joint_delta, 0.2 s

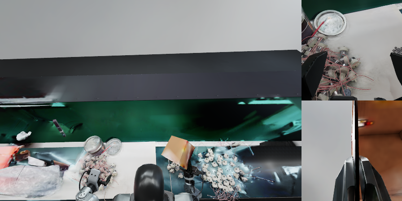R joints -7 -4 -38 26 100 76 63, 225 -227 180, 74 2 67, 48 68 -55, 4. L joints 16 38 76 -51 -13 78 -84, 153 287 196, 76 -27 -59, -31 -95 3, 82. Camera -42 -5 1072, 66 1 -75, 0 -100 -2

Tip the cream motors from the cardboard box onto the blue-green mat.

R500500500500501500499496
